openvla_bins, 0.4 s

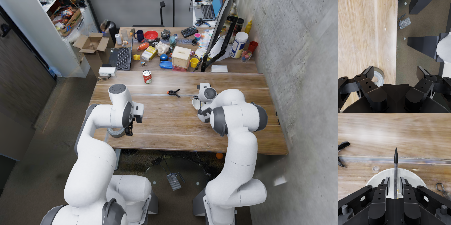R 242 -109 1365, 1 0 100, 100 -3 -1, 22. L -205 81 1000, 1 54 84, -3 84 -54, 85. Camera 1195, -2 -52 -86

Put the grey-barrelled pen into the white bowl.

129 112 73 127 128 128 199 128 128 128 128 128 128 255
